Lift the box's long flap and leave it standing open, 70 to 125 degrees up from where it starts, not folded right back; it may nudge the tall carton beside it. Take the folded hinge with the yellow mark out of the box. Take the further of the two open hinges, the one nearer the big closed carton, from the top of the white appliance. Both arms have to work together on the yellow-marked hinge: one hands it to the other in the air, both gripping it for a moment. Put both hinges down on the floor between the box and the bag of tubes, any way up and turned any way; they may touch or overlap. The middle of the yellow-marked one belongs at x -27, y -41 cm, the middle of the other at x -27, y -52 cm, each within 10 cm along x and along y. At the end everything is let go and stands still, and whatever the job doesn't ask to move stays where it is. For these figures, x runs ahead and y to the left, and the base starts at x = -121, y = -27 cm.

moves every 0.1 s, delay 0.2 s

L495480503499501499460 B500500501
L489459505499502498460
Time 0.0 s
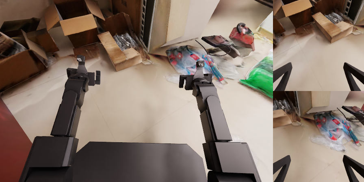C560 R574629349509553584599486498099e578607231 L438627352492552585599514501099e431607235

L483436511503503498460
L478427514505502498471
L479430512504502499488
L483436509502502498500
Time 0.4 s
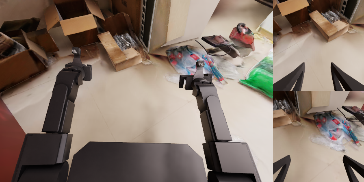C560 R574629349509553584599486498099e578607231 L437616353498557582599510496044e427605238

L482436510503502498500
L481435510503502498500
L481436508502502498500
L482436508503502499500
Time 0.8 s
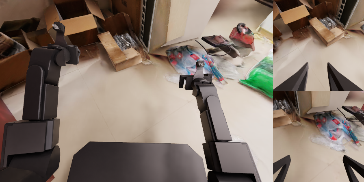C560 R574629349509553584599486498099e578607231 L432595357504558581599505491036e420601247

L482436508503502499500
L482438507502502498500
L482438507502502498500
L482439508502502498500e471465527
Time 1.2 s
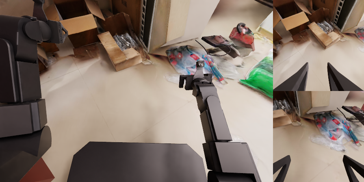C560 R574629349509553584599486498099e578607231 L427574360510559580599502487036e414593258

L486462505e477476514
L489487501500499503500
L499506499
L501509499
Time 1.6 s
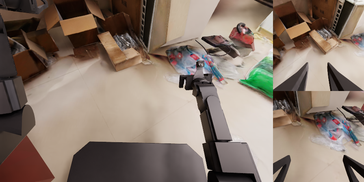C560 R574629349509553584599486498099e578607231 L421553362513555582599501484036e406583267

L501508499
L501508499
L501508499
L501508499
L501508499
L501506500
L500503500
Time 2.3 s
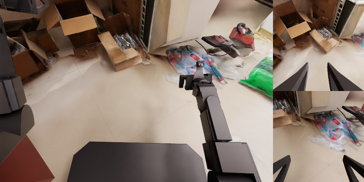C560 R574629349509553584599486498099e578607231 L421554362512556582599501484036e405583267

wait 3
B505501497
B510503495
B514504492
B518506491
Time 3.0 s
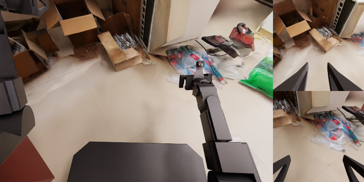C560 R574629349509553584599486498099e578607231 L422555362513557581599501484036e406583267

B520506490
B520507490
B520507490
B520507490
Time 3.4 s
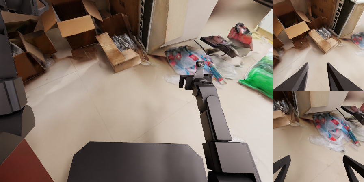C560 R576627348510553584599486496099e579605230 L424553363514557581599501483036e407581268

B520506490
B520506490
B520506490
B520507490
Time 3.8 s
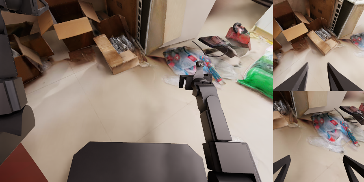C560 R574625351509553584599486498099e579603234 L422551364512557581599501485036e406579269

B520507490
B520507490
B520507490
B520507490
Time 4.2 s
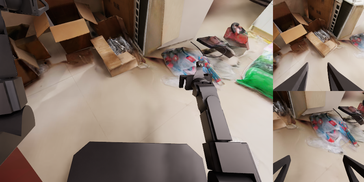C559 R576628351508553584599486499099e581606233 L423554363512557581599501485036e408582268

B520507490
B520506490
B520506490
B520506490
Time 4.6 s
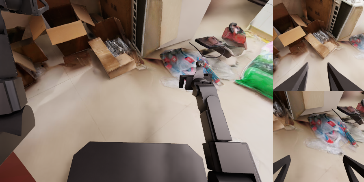C560 R578629348511553584599486496099e581607230 L427555364514557581598501482036e409583270

B520507490
B520507490
B520507490
B520507490
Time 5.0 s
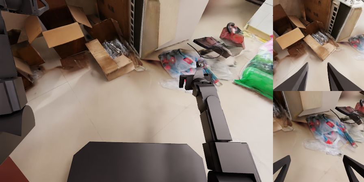C560 R574633348509553584599486497099e579611230 L422559362513557581599501484036e406587266

B520507490
B520507490
B520507490
B520507490
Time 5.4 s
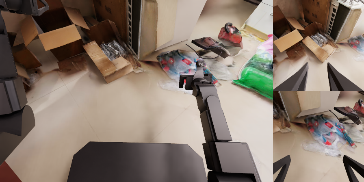C559 R571625346510553584599486497099e575603228 L419551360513557581599501484036e402579265

B520506490
B520506490
B520506490
B520507490
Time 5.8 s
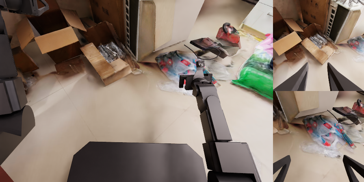C559 R578624349509553584599486498099e584602231 L426550361512557581599501485036e411578266

B520507490
B520507490
B520507490
B520507490
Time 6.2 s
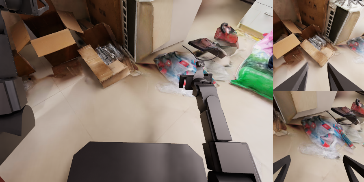C560 R570627352509553584599486498099e575605234 L418553365512557581599501484036e402581270

B519507490
B519507490
B519507490
B520507490
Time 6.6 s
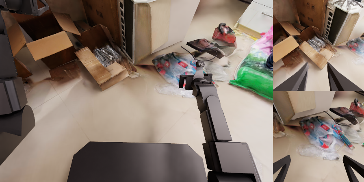C560 R575628351510553584599486497099e579606233 L423554365513557581599501484036e406582270

B520507490
B520507490
B520507490
B520506490
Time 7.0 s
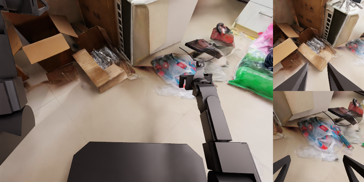C559 R575626351509553584599486497099e579604233 L423552365513557581599501484036e406580270

B520506490
B520506490
B520507490
B520507490
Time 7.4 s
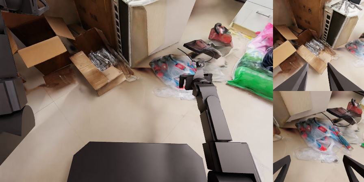C560 R574628349510553584599486497099e578606231 L422554364513557581599501483036e405582269

B520507490
B520507490
B519507490
B519507490
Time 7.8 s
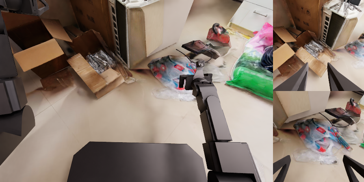C560 R572625353510553584599486497099e577602235 L420550367513557581599501484036e404579272

B519507490
B520507490
B520507490
B520507490
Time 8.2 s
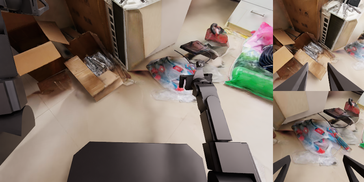C559 R577632347509553584599486498099e581609229 L425557361513557581599501484036e409585266

B520507490
B520507490
B519507490
B519507490
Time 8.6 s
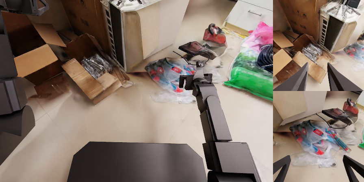C560 R574628350509553584599486497099e578606232 L421554364513557581599501484036e405582269

B519507490
B520507490
B520507490
B520507490
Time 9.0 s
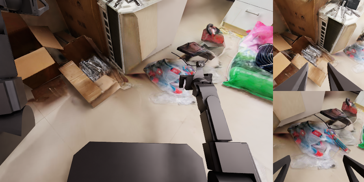C560 R573629349510553584599486497099e576606232 L421554365513557581599501483036e404582270

B520507490
B520507490
B519507490
B519507490
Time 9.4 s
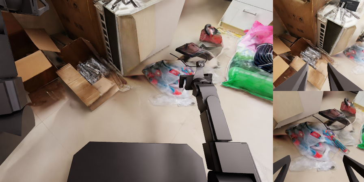C560 R574631348510553584599486497099e577609230 L422557363513557581599501483036e405585268

B519507490
B520506490
B520506490
B520506490
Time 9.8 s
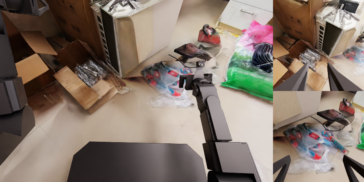C559 R573629346508553584599486499099e579607228 L421555358512557581599501485036e406583263

B520506490
B520506490
B520506490
B520506490
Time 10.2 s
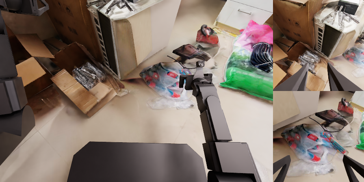C559 R574626351509553584599486498099e579604233 L422552364512557581599501485036e406580269

B520506490
B520505490
B520505490
B520505490
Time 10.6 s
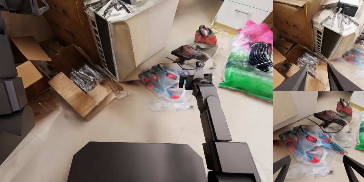C560 R579632352510553584599486497099e582610234 L426558367513557581599501484036e410586271

B520505490
B516504493
B511503496
B506501498
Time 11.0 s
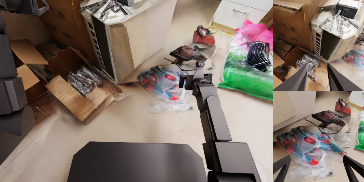C560 R573629349509553584599486498099e578607230 L421555362512557581599501484036e405583266

hold
hold
hold
B503505494
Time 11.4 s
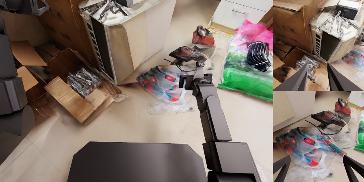C559 R575628349510553584599486497099e579606231 L423554363513557581599501484036e407582268

B505509488
B506514484
B507518481
B507520480
B507520480
B507520480
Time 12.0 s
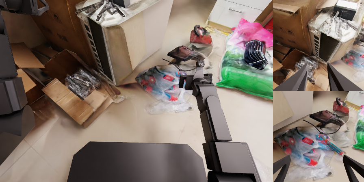C560 R574626349509553584599486498099e580604231 L422552362512557581599501485036e407580267

B507520480
B507520480
B507520480
B507520480
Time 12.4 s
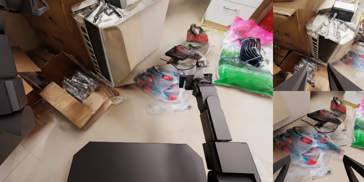C560 R575628347510553584599486496099e578605229 L423553362514557581599501483036e405582267

B507520480
B507520479
B507520480
B507520480
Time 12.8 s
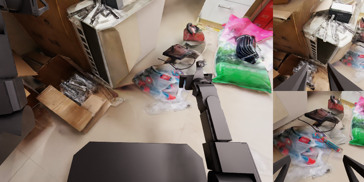C560 R573629350510553584599486497099e576606232 L421554365513557581599501483036e404582270

B507520480
B507520480
B507520479
B507520479
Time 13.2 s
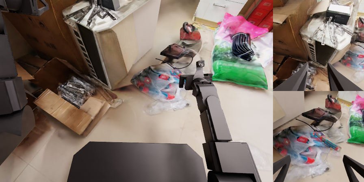C560 R569627349510553584599486497099e573604231 L417552363513557581599501484036e400580268

B506520479
B506520480
B506520480
B507520480
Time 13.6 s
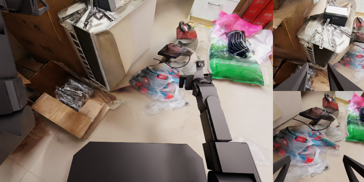C560 R573627351510553584599486497099e577605233 L421553365513557581599501484036e404581270

B507520480
B507520480
B507520480
B506520480
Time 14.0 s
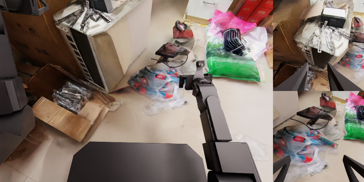C560 R573630350511553584599486496099e576607232 L421555366514557581599501483036e403584271

B506520480
B506520480
B507520479
B507520479
